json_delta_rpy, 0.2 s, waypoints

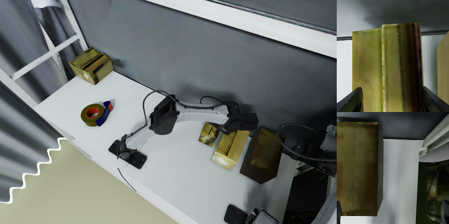R 244 -346 269, 46 0 -89, 0 -100 0, 98. L 323 -23 124, 50 25 -83, -1 -96 -29, 56. Camera -173 -26 851, 49 28 -83, 49 -87 0

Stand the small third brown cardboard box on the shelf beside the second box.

{"right": {"position": {"x": -0.1, "y": 0.3, "z": 0.0}, "rotation": {"roll": 0.1, "pitch": -0.1, "yaw": 0.0}}, "left": {"position": {"x": -1.5, "y": 8.9, "z": 23.1}, "rotation": {"roll": 3.5, "pitch": 0.9, "yaw": 0.1}, "grip": 0.58}}
